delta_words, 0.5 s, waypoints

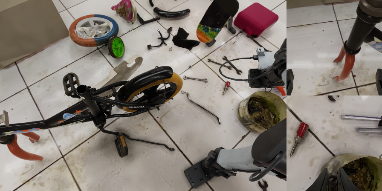R 449 558 316, 24 92 31, 97 -22 -9, 13. L -406 398 -19, -37 54 75, 89 0 45, 98. Camera 702, 0 91 42, 100 0 0

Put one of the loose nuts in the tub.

R right 77 down 60 near 81 tipnear 5 tipleft 1 close 6
